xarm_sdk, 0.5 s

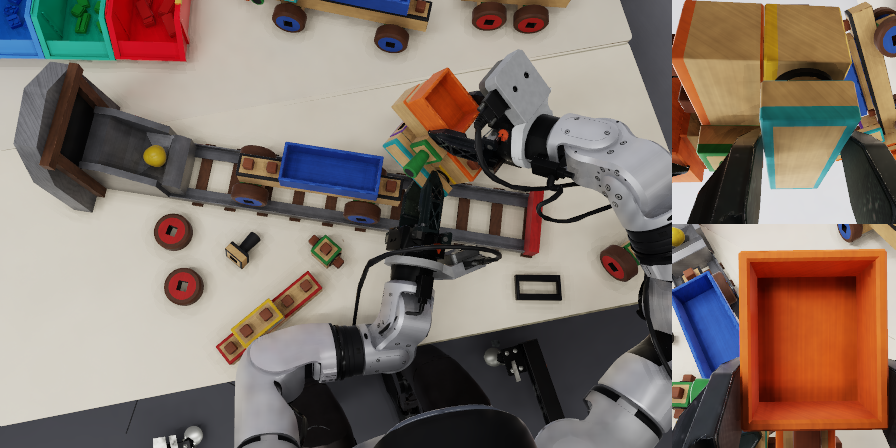R 377 -110 220, 57 61 -55, 66 -74 -15, 52. L 332 -84 138, 94 -34 6, 19 36 -91, 31. Camera 138 62 822, 23 -4 -97, -17 -98 0
right.set_servo_cartesian([376.7, -110.2, 220.2, -165.1, -55.5, 29.4])
right.set_gripper_position(540)
left.set_servo_cartesian([332.3, -83.8, 138.1, -86.3, 24.0, -108.3])
left.set_gripper_position(322)

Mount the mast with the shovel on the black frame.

right.set_servo_cartesian([362.3, -87.4, 223.3, -159.9, -55.5, 29.2])
right.set_gripper_position(113)
left.set_servo_cartesian([330.8, -87.7, 138.4, -86.7, 24.9, -109.5])
left.set_gripper_position(0)
